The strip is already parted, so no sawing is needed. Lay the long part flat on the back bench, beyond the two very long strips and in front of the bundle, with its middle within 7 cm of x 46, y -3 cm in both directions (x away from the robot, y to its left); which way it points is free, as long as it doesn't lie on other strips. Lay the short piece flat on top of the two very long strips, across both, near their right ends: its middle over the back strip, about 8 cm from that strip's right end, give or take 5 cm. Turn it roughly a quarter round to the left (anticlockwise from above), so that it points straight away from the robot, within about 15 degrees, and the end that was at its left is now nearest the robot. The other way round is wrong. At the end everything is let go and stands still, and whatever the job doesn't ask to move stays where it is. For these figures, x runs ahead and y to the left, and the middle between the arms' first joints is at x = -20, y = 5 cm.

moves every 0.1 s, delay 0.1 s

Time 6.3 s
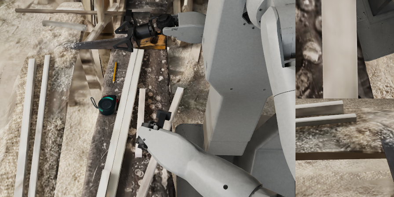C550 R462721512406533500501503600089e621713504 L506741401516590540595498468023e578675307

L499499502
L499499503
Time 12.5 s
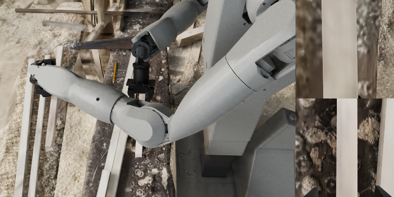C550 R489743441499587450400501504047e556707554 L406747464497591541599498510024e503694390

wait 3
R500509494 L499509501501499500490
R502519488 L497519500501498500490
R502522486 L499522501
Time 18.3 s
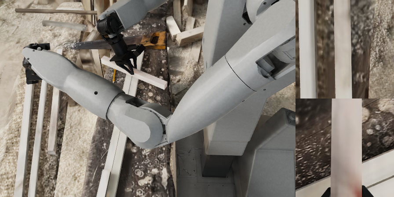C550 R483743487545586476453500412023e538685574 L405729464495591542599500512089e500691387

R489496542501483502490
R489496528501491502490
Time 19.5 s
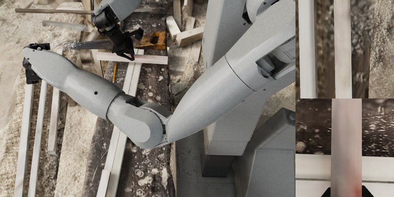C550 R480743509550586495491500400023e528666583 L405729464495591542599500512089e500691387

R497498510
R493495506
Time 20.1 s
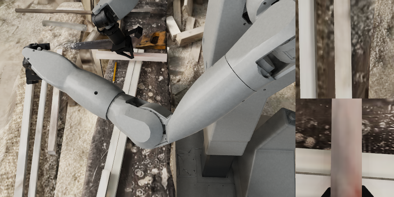C550 R480743511550587497494501400023e526661584 L405729464495591542599500512089e500691387

R501501502
R501501502
R501501502
R501500502
R500500502
R500500502
hold
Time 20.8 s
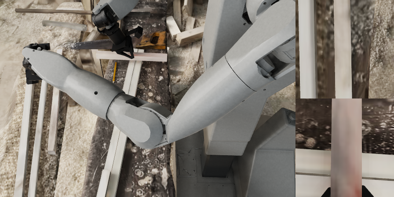C550 R480743511550587497494501400023e526661585 L405729464495591542599500512089e500691387

hold
R501506503
R502512504
R503515504
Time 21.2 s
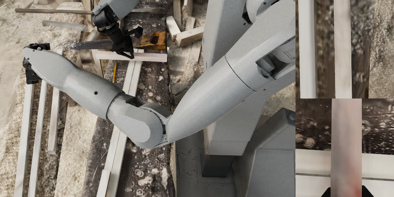C550 R480744512550587497493500400023e527662585 L405729464495591542599500512089e500691387

R503514502e493492500
R501509500e490488500
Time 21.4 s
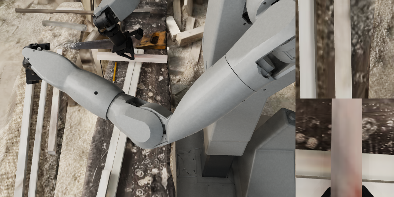C550 R481747513550586497492500400023e527662585 L405729464495591542599500512089e500691387

R496503502
R493500502500499502527
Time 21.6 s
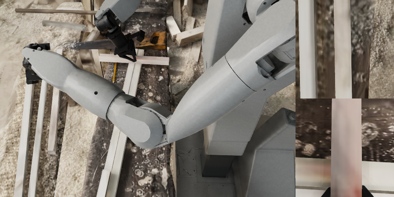C550 R482749513551586496492500400023e526660585 L405729464495591542599500512089e500691387

R498501500500499501527
R499501500500500500525
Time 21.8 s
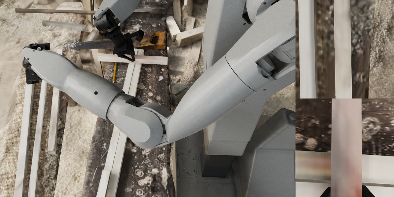C550 R481749513550587497493500400034e525659585 L405729464495591542599500512089e500691387

R500501499500500500506
hold
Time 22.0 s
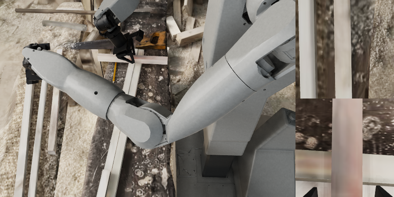C550 R480749513550587497493500400049e525659585 L405729464495591542599500512089e500691387

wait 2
R500489499
R500476499
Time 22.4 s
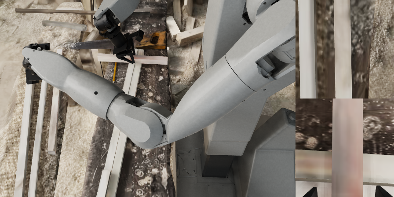C550 R481749513550587497493500400049e525659585 L405729464495591542599500512089e500691387

R499457500
R496443502
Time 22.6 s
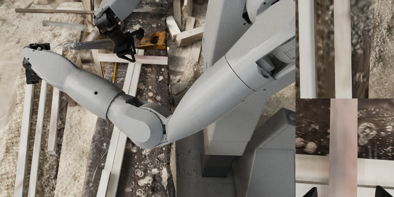C550 R482744512551586497494500400049e525657586 L405729464495591542599500512089e500691387

R495446503500500502540e498467513
R495454503500500502540e498470510
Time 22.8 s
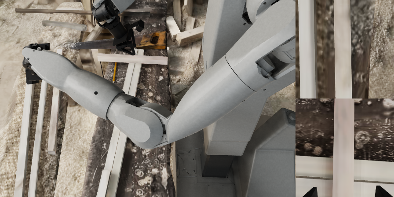C550 R481733512551586497493500400055e525653588 L405729464495591542599500512089e500691387

R497473503501500501527
R498488502501500501508
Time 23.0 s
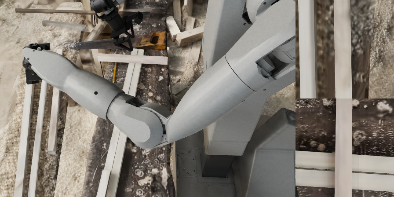C550 R480725512550587496493499400085e524648590 L405729464495591542599500512089e500691387

hold
R502501501
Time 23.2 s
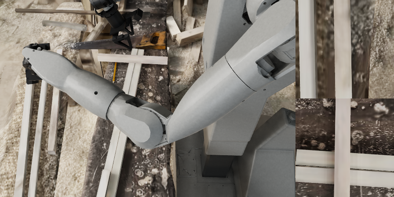C550 R480723512549587496493499400088e524646590 L405729464495591542599500512089e500691387

hold
hold
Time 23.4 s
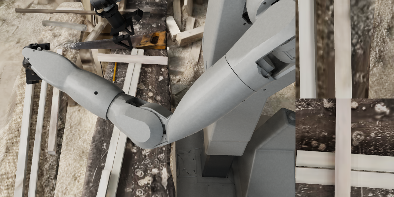C550 R480724512549587496493500400088e524646590 L405729464495591542599500512089e500691387

hold
hold
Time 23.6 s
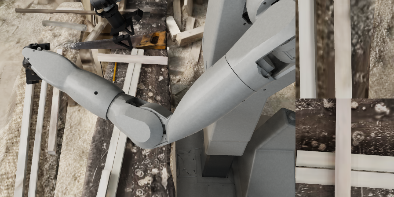C550 R480724512549587496493500400088e524646590 L405729464495591542599500512089e500691387

hold
hold
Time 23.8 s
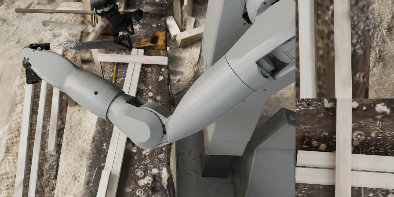C550 R480724512549587497493500400088e524646590 L405729464495591542599500512089e500691387

hold
hold
